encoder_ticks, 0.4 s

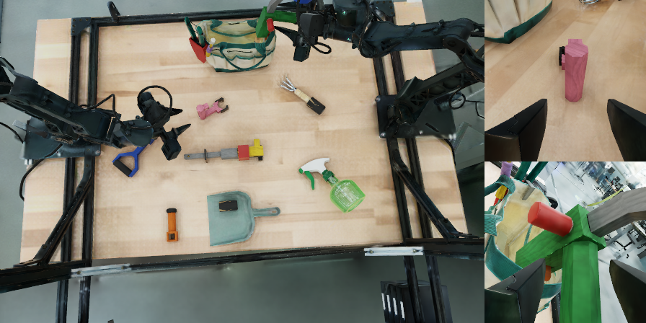R joints -38 79 31 34 -13 -46, 227 -116 191, 42 88 -24, 73 -17 66, 49. L joints -15 78 11 30 -35 -24, 17 161 58, 38 -78 -50, -90 -44 0, 43. Camera -319 11 986, 22 -1 -98, -6 -100 -1
1614,2947,2402,2434,1903,1529,49,1872,2939,2170,2387,1645,1770,43

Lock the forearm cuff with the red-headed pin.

1606,2900,2377,2411,1895,1527,51,1872,2939,2170,2387,1645,1770,44
